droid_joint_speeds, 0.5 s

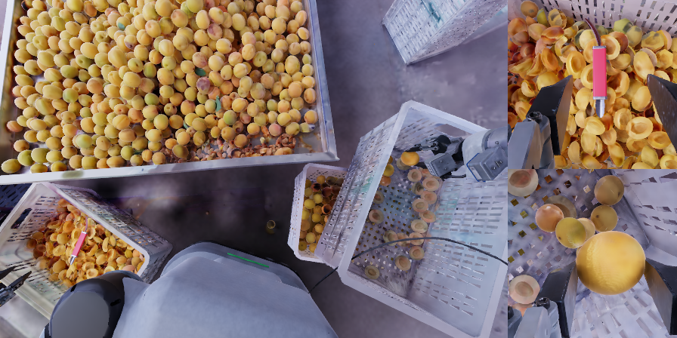R joints -117 -27 76 86 15 37 -68, 488 -358 479, 7 22 -97, 60 77 21, 45. L joints 156 -76 -102 -82 -40 -6 72, -152 638 402, 54 0 -84, 1 -100 0, 50. Camera 209 29 1146, 17 5 -98, 29 -96 0

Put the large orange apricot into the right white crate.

[-0.11, 0.00, -0.03, 0.01, -0.13, -0.08, 0.14, 0.61, 0.00, 0.00, 0.00, 0.00, 0.00, 0.00, 0.00, 0.50]
